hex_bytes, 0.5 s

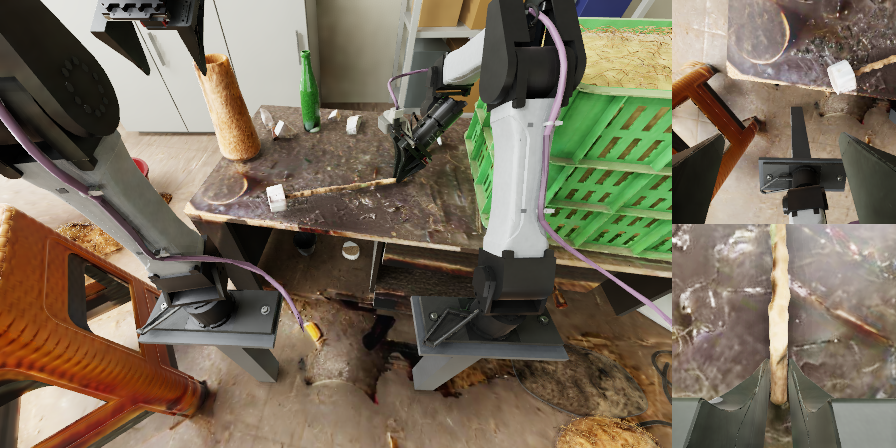R 146 439 530, -67 69 -27, -31 8 95, 13. L -254 147 456, 0 89 47, 100 1 -3, 87. Camera 917, -2 76 65, 100 2 0

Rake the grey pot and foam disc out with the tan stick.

C864999939C56AAAC5FFF800800800800800800000
